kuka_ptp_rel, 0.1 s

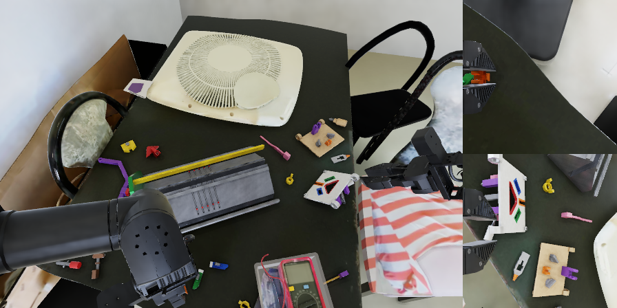R joints 17 -74 -18 -117 -55 50 29, 467 -363 97, 47 39 -79, 64 -77 0, 29. L joints -102 47 -110 -128 -52 -75 -42, 252 196 48, -3 1 -100, 95 30 -2, 17. Camera 142 78 750, 57 -8 -82, -13 -99 0

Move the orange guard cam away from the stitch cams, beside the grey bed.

R: GRIP(29.9)
L: PTP_REL {A1 -1.82, A2 -3.06, A3 -1.37, A4 2.37, A5 2.01, A6 2.21, A7 0.24}
L: GRIP(0.0)
